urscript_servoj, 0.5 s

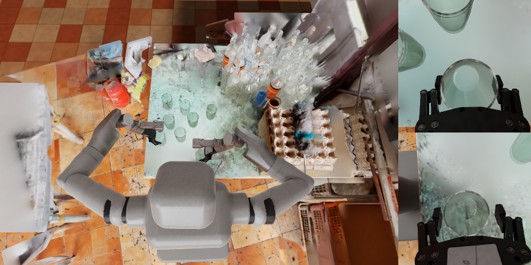R joints 33 52 -57 -117 13 44 52, 293 -54 135, -1 55 -84, 100 1 -1, 68. L joints -43 55 61 -88 -14 16 -65, 396 183 100, 0 -55 -84, -100 -1 0, 63. Camera -19 -21 1282, 35 -1 -94, 0 -100 2
servoj([0.5800, 0.9038, -1.0025, -2.0490, 0.2270, 0.7602, 0.9149]) # right
rq_move(5) # right
servoj([-0.7528, 0.9515, 1.0663, -1.5367, -0.2481, 0.2826, -1.1365]) # left
rq_move(24) # left

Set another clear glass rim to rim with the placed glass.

servoj([0.8654, 0.6590, -1.0503, -1.6057, 0.1726, 0.6643, 1.1217]) # right
rq_move(0) # right
servoj([-0.7235, 0.9681, 1.0668, -1.8460, -0.2810, 0.5516, -1.0199]) # left
rq_move(60) # left
